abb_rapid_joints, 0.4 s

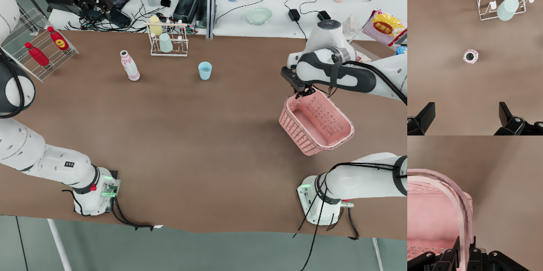R joints 20 -14 -2 -140 -3 120 -101, 397 -404 224, -10 -8 -99, 83 54 -13, 15. L joints -10 1 1 -90 1 94 1, 572 454 459, 3 0 -100, -15 -99 0, 87. Camera -179 6 1063, 39 1 -92, 4 -100 0
T_ROB_R: MoveAbsJ [20.5,-13.8,-1.9,-140.5,-3.5,119.6,-101.2], vmax, fine, tool0;
T_ROB_R: g_MoveTo 14.5;
T_ROB_L: MoveAbsJ [-9.9,1.5,1.4,-90.3,0.7,94.0,1.3], vmax, fine, tool0;
T_ROB_L: g_MoveTo 87.4;

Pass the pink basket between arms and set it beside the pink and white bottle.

T_ROB_R: MoveAbsJ [20.1,-12.1,0.3,-133.7,0.5,113.5,-84.3], vmax, fine, tool0;
T_ROB_R: g_MoveTo 0.0;
T_ROB_L: MoveAbsJ [-11.9,-2.9,-0.7,-97.1,-0.4,96.7,-4.5], vmax, fine, tool0;
